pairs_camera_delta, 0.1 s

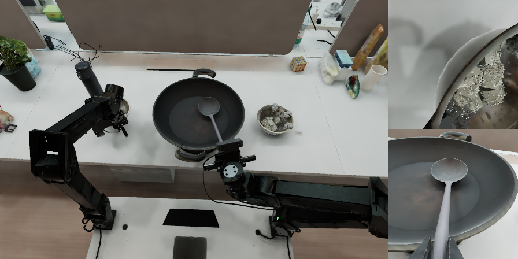R 98 58 780, -17 -64 75, 98 -18 7, 15. L -311 -35 961, -14 17 97, -49 -87 8, 3. Camera 855, -2 -56 -83

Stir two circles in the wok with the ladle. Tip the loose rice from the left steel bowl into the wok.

R: position x=+1 y=-1 z=-1 rotation rx=+0.3 ry=+0.1 rz=+0.6 grip=-15 | L: position x=-2 y=-1 z=-1 rotation rx=+0.4 ry=-0.5 rz=+0.2 grip=-3
